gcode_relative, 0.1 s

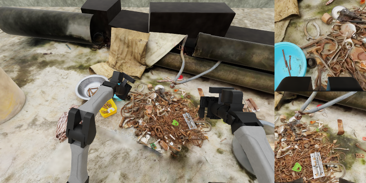R 338 -304 231, 74 1 -67, 1 -100 0, 74. L 512 137 112, 52 -36 -78, -61 -79 -5, 3. Camera -51 34 848, 64 3 -76, 3 -100 -1

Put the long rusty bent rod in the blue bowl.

T2 G91 G1 X11.1 Y9.7 Z-0.8 A-0.7 B-0.6 C2.1 S0.0
